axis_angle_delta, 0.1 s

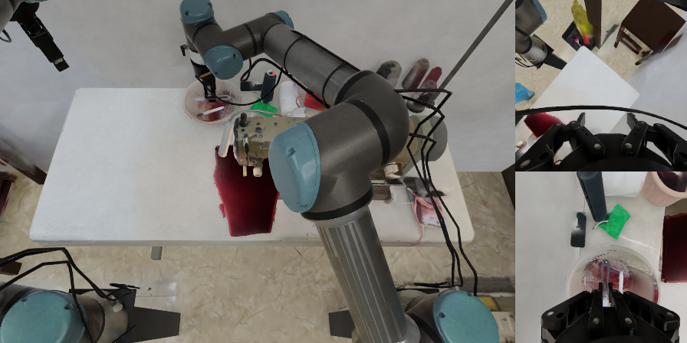R 641 134 47, 0 0 -100, -100 -8 0, 13. L 520 429 333, 0 0 -100, 77 64 0, 87. Camera 2 5 853, 43 -1 -90, 0 -100 1

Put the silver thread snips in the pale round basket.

right position: 0.0 0.0 -0.5; rotation: -0.35 0.71 -0.61 0.2; gripper: 0.0
left position: 0.0 0.0 0.0; gripper: 8.8
